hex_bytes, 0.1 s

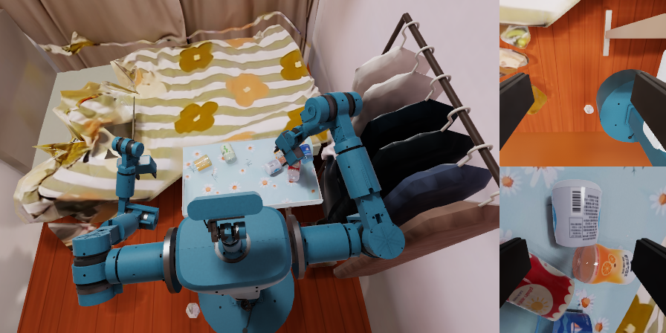R 123 1203 688, -26 96 13, -49 -25 84, 72. L -517 1194 590, 1 100 4, 99 -1 10, 72. Camera 1324, -2 88 47, 100 2 0

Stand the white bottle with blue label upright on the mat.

8087FB817800800800000800800800800800800000
